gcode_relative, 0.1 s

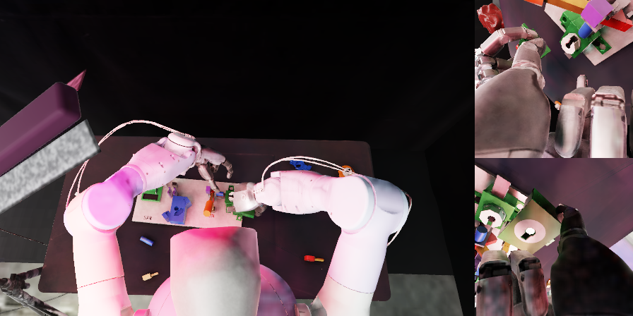R 375 -71 106, 15 -5 -99, -29 -96 0, 65, tips -60 -51 201, -58 -131 203, -28 -74 101, -8 -76 93, 11 -84 84. L 464 14 122, -54 -19 -82, 78 -47 -41, 66, tips -56 58 198, -55 136 198, -28 79 96, -7 80 91, 12 87 82. Camera 74 -35 1201, 41 -1 -91, -3 -100 0

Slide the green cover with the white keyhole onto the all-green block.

T1 G91 G1 X-3.0 Y14.0 Z-13.5 A0.1 B-0.1 C2.9 S23.4
T2 G91 G1 X-2.0 Y5.1 Z-0.6 A-2.6 B5.6 C3.7 S67.1
